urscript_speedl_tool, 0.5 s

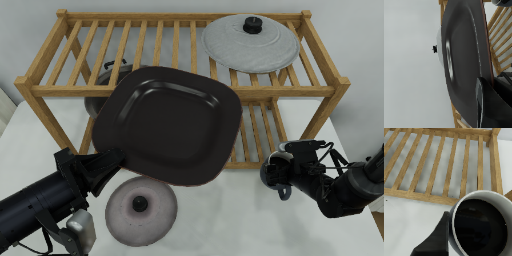R 247 600 337, -13 70 70, 98 -1 19, 86. L -118 360 208, 71 17 68, -16 98 -8, 8. Camera 742, 1 79 61, 100 -1 0

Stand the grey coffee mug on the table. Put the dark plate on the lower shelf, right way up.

speedl(in_tool([-0.082, 0.052, -0.011, -0.03, -0.02, 0.07]), a=5) # right
rq_move(139) # right
speedl(in_tool([0.079, 0.073, 0.036, -0.05, 0.18, 0.02]), a=5) # left
rq_move(255) # left
